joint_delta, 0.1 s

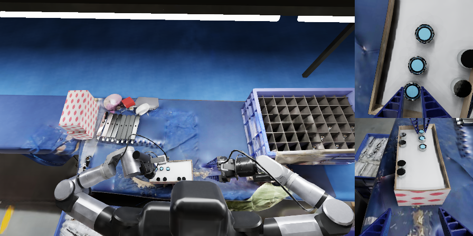R joints -40 -100 46 -128 32 -44 5, 252 -115 164, -3 85 -53, 100 4 0, 59. L joints -37 74 -25 -139 83 83 97, 266 161 90, 9 -33 -94, -96 -26 0, 21. Camera 77 27 1132, 44 2 -90, 3 -100 -1

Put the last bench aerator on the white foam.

R500500500500500500500499 L500500500500500500500513
